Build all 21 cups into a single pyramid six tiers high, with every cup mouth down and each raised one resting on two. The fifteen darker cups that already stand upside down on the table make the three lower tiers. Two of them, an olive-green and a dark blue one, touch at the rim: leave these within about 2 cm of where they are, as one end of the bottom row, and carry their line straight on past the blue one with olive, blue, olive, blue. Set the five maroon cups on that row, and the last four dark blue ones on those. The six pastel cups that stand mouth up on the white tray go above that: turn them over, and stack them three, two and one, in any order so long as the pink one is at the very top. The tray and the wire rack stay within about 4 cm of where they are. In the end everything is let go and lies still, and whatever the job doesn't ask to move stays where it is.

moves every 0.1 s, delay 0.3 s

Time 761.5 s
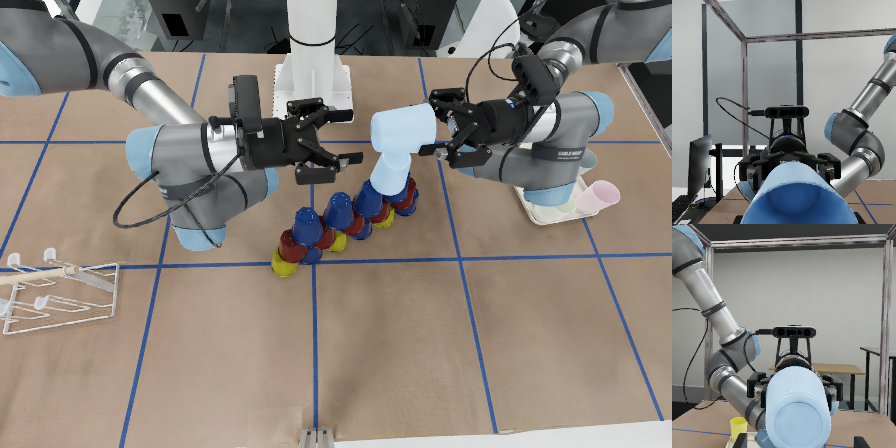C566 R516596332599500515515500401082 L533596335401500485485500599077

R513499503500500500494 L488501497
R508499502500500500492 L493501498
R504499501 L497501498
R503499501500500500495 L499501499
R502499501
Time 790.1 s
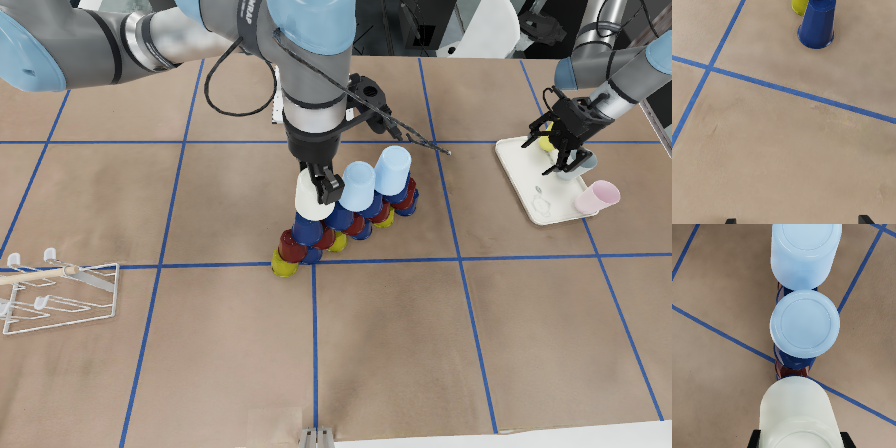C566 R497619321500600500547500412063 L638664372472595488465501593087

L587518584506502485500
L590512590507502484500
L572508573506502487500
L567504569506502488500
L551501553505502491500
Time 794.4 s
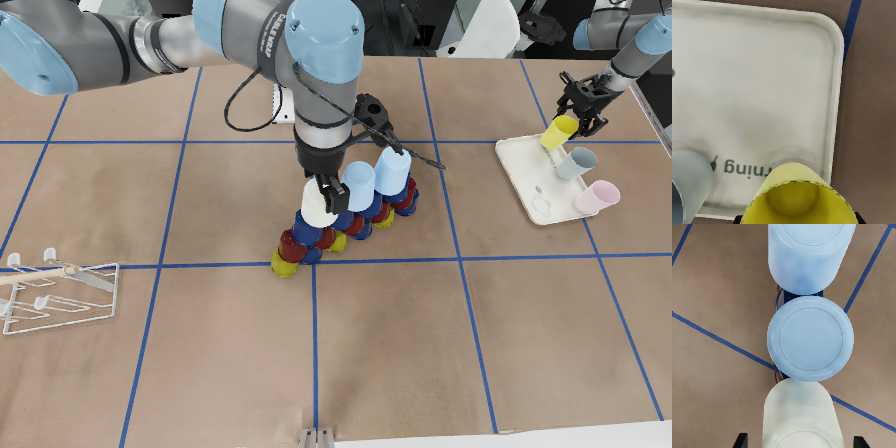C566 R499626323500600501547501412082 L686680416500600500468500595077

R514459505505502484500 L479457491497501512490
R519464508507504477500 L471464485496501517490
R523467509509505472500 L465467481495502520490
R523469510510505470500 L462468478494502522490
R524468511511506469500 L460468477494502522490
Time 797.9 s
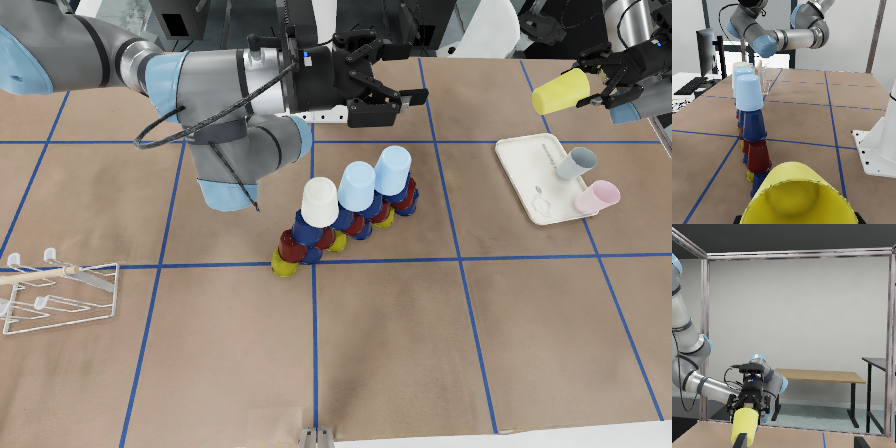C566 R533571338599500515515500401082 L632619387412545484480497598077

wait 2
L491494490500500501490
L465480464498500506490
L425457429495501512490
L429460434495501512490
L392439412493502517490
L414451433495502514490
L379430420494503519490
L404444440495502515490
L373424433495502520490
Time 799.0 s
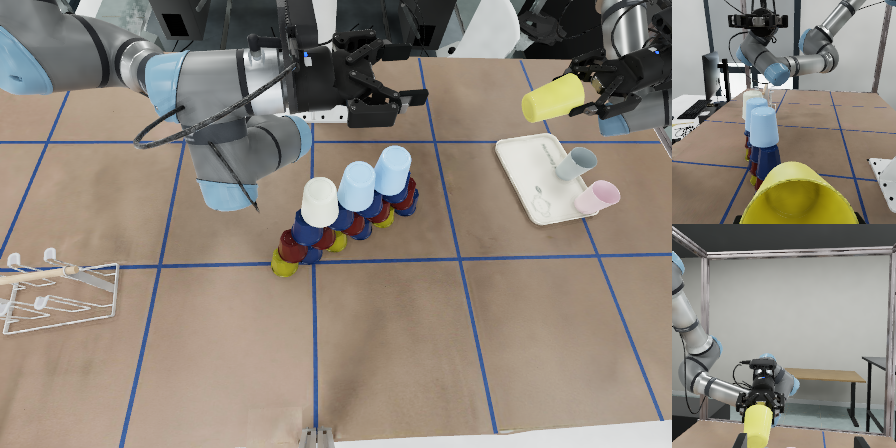C566 R533571338599500515515500401082 L614609370408535483481499598077

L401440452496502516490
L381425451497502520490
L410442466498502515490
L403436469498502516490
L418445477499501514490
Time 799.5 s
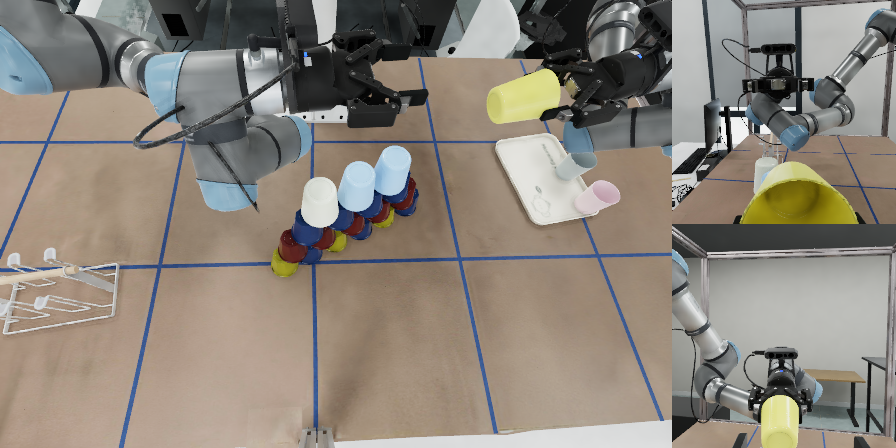C566 R533571338599500515515500401082 L581590350403518483483501599077

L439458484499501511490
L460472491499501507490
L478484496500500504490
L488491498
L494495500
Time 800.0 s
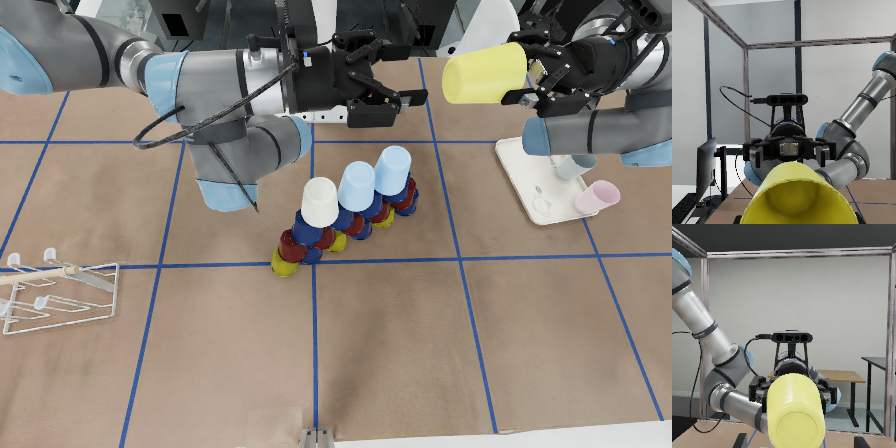C566 R533571338599500515515500401082 L555574342401503485485500599077

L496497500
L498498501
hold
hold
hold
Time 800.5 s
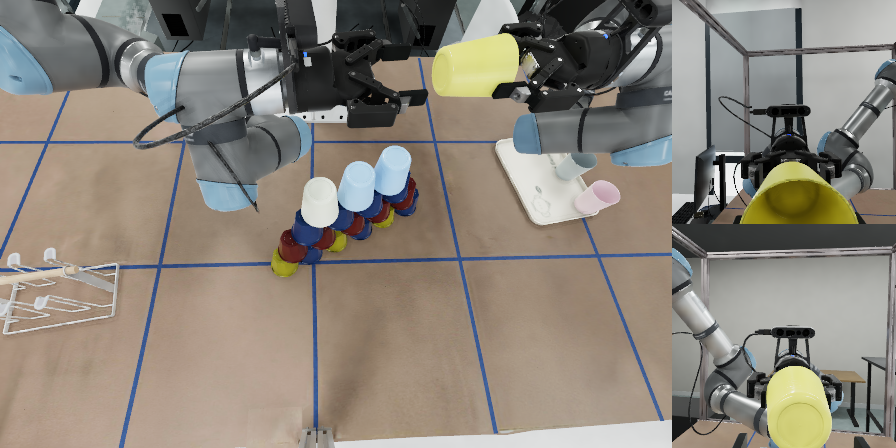C566 R533571338599500515515500401082 L551571341401500484484500599077

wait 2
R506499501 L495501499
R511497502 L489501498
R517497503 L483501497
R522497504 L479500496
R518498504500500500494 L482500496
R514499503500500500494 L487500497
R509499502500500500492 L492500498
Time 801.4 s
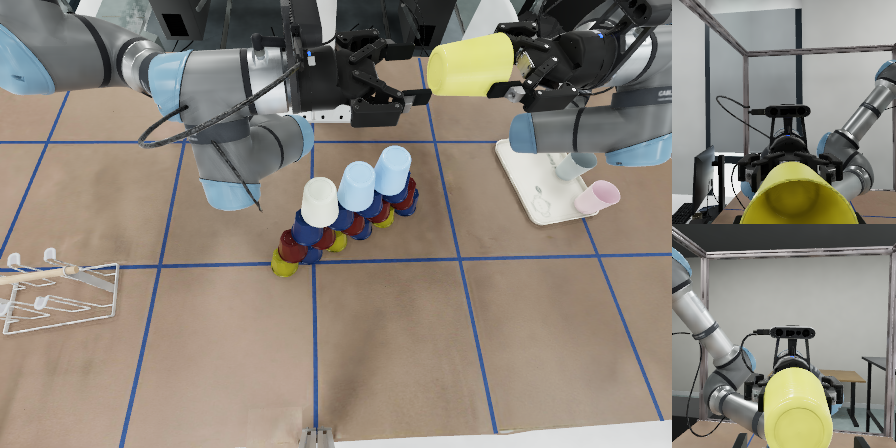C566 R535571338599500515515500401082 L549571341401500484484499599077

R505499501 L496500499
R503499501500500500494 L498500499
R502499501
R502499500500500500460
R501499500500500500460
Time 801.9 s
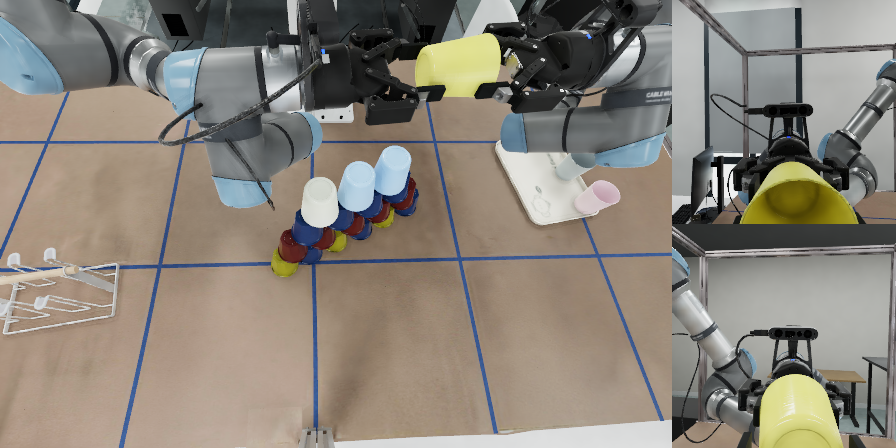C566 R538570338599500515515500401076 L545571340401500485485499599077

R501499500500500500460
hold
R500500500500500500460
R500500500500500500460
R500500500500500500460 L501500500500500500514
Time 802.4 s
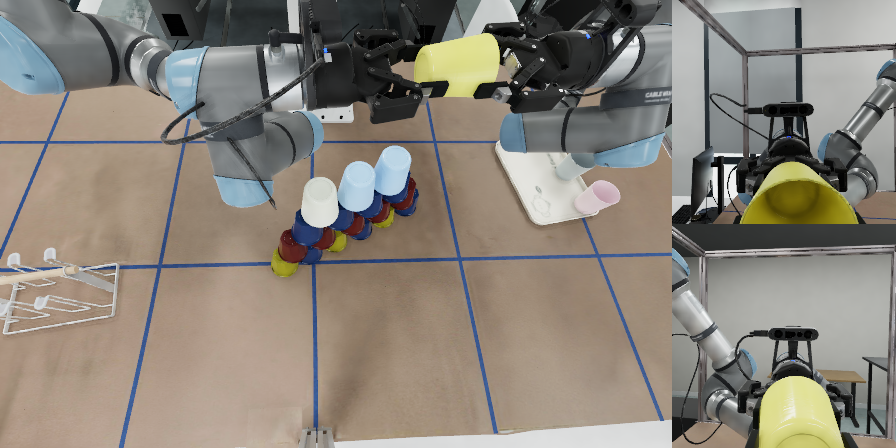C566 R539570338599500515515500401065 L545571340401500485485500599077

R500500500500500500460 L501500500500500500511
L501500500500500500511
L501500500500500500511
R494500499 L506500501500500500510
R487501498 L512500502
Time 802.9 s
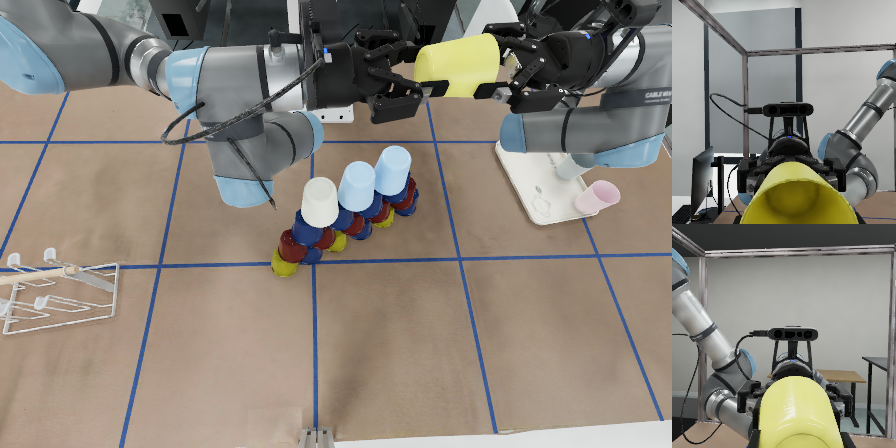C566 R539570338599500515515500401063 L545571340401500485485500599077

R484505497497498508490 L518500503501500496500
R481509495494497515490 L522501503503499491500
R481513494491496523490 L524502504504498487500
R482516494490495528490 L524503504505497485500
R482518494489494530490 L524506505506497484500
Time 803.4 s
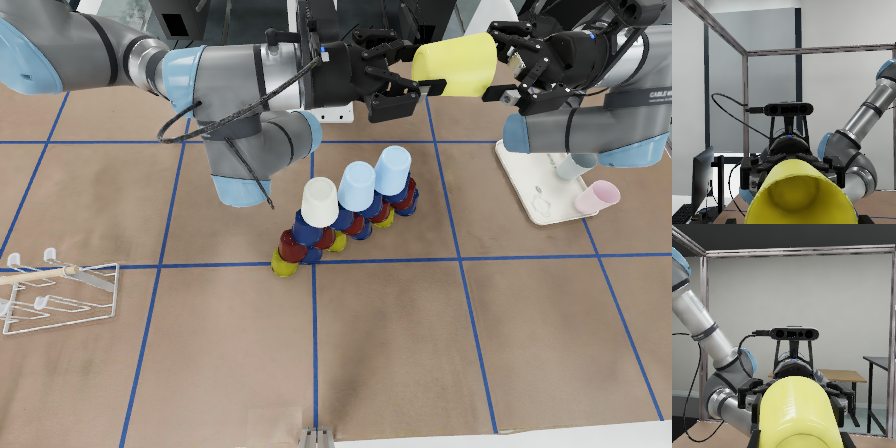C566 R537570339599502515515500401063 L547571340401501485485500599087

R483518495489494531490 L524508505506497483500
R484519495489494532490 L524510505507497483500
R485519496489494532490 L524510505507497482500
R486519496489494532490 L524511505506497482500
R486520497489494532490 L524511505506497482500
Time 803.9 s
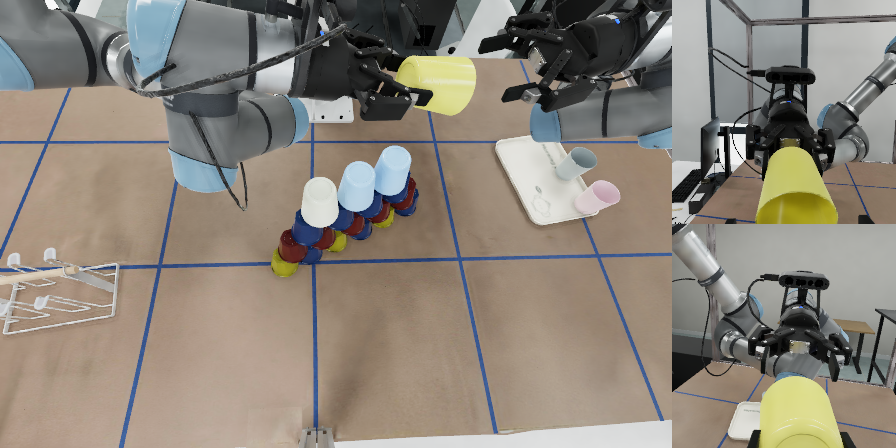C566 R533575337593531519521495402063 L554572341403517483482497598087

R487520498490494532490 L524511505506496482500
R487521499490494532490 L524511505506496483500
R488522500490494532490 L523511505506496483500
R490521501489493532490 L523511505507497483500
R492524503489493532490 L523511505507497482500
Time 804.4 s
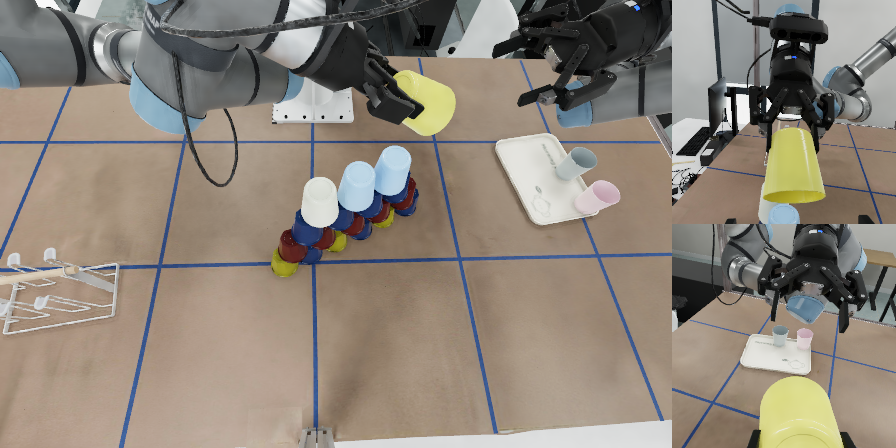C566 R530581336576562518529493404063 L561576342409536481478495597087

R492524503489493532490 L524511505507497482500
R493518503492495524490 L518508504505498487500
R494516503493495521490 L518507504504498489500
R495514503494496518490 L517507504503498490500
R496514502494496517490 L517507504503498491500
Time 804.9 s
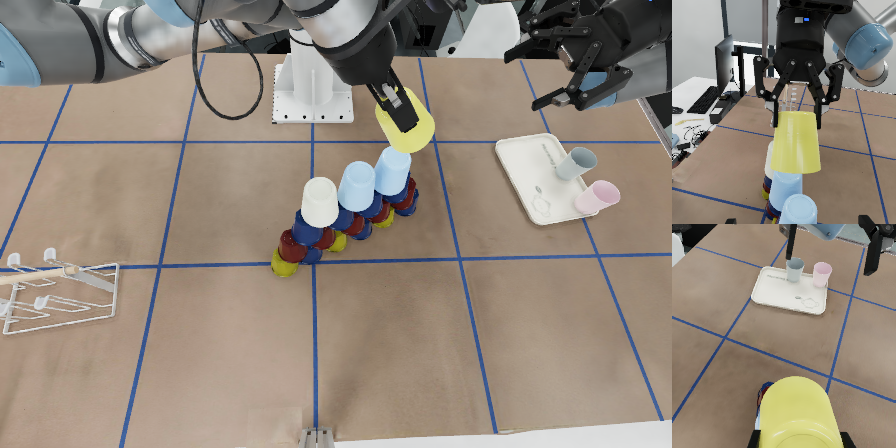C566 R528589335548587513537494407063 L568580343419555481473493596087

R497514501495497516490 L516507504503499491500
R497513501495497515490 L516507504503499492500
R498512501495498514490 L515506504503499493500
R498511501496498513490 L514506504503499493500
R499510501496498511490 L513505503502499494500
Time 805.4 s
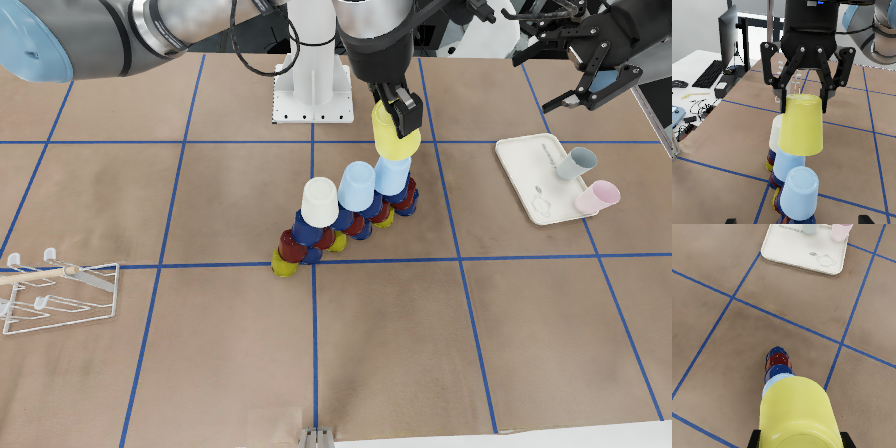C566 R527592336532594510542495409063 L573582344424562481470493595087

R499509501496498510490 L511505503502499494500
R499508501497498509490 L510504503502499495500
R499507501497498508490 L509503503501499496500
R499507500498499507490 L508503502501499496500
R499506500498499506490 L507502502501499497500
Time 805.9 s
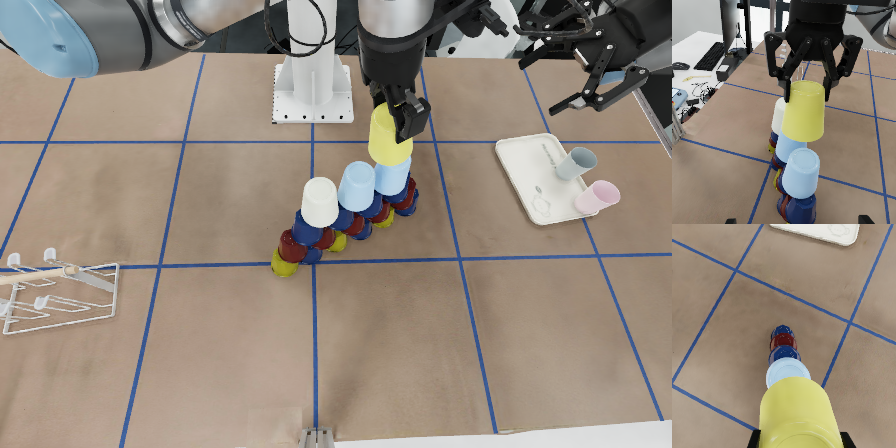C566 R527596336519598506544497410063 L577584344429568482469493595087

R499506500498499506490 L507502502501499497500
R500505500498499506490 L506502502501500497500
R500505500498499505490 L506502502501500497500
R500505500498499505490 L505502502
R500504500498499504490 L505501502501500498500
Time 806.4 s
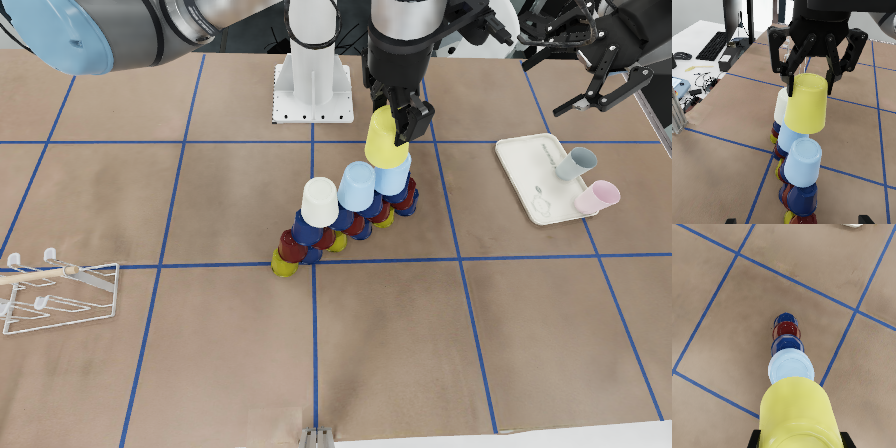C566 R527598336512599504545498411063 L579585345432571482467493594087

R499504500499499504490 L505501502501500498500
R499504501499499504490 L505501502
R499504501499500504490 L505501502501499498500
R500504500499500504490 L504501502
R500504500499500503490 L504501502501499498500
